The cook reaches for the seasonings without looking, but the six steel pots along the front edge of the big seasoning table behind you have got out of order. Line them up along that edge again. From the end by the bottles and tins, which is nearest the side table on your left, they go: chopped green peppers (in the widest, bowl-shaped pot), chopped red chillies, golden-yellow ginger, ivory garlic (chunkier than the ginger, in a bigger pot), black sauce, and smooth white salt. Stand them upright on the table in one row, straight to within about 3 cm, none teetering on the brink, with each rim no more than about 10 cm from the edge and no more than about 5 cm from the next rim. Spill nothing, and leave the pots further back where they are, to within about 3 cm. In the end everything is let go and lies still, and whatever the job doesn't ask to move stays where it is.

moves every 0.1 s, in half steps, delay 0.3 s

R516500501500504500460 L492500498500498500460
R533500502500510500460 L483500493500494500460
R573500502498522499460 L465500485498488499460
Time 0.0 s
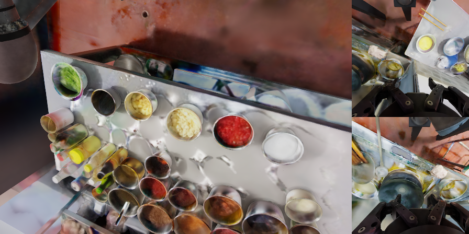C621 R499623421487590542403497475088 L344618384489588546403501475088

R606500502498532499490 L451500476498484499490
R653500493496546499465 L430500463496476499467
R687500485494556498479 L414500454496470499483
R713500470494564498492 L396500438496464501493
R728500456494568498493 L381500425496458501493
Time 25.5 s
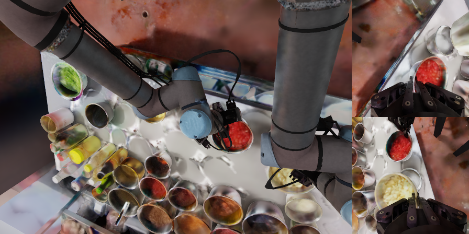C621 R554674154488596473539529587007 L487695167517592466540462417008

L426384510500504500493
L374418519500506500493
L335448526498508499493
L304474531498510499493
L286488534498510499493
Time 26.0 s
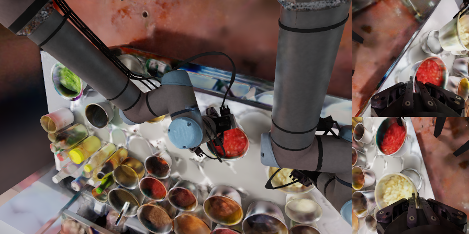C621 R554674154488596473539529587007 L484682168517592466540462417008

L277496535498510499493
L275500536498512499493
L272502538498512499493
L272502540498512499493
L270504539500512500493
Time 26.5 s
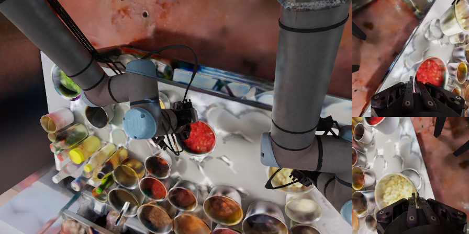C621 R554674154488596473539529587007 L457675171516592464536461415008

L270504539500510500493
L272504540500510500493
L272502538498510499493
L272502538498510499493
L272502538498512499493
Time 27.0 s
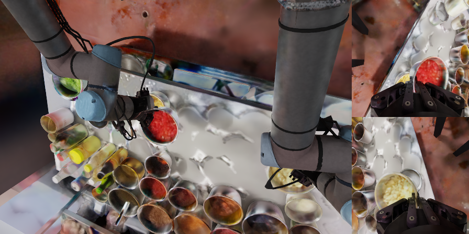C621 R554674154488596473539529587007 L422675176513592462530460414008

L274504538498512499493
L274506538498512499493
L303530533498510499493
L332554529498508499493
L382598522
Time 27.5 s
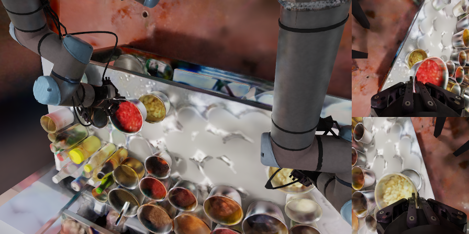C621 R554674154488596473539529587007 L384675182511591460525459412008

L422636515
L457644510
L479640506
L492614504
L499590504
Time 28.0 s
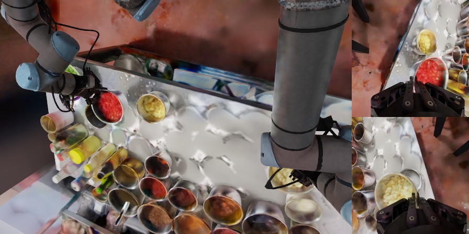C621 R554674154488596473539529587007 L361682185509591459522458412008

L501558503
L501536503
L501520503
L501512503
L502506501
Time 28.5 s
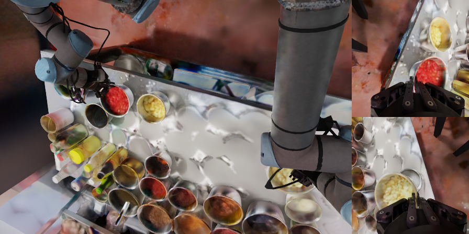C621 R554674154488596473539529587007 L358701186509591459521458412008

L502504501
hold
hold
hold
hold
